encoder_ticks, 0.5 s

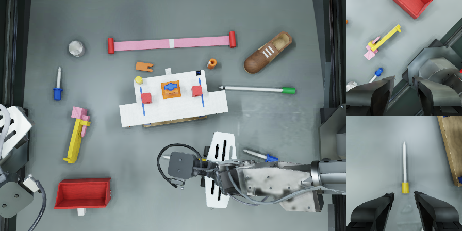R joints 7 8 28 -5 40 20, -48 -80 53, 1 23 -97, 99 -14 -2, 34. L joints 2 -31 34 0 93 51, 11 303 206, -1 11 -99, -64 77 9, 25. Camera 24 -4 714, 7 0 -100, 0 -100 -1
2133,2138,2365,1995,2508,2278,34,2069,1695,2435,2043,3104,2632,25

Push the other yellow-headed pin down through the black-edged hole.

2130,2208,2376,1989,2443,2284,34,2070,1705,2435,2048,3098,2634,25
